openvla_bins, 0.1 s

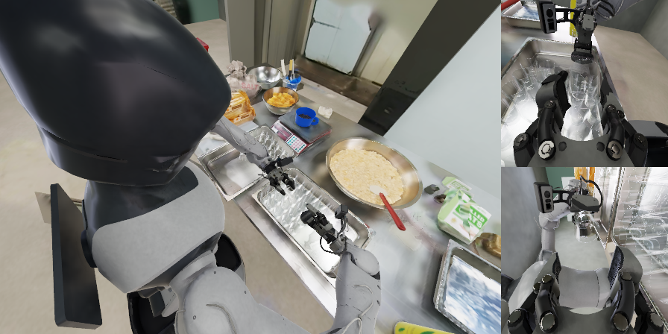R 234 179 692, -56 -63 53, 3 62 78, 71. L 170 108 746, 55 72 -42, -81 35 -47, 43. Camera 843, 0 -59 -81

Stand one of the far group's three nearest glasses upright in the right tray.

126 125 129 132 126 129 152 130 129 126 123 128 127 62
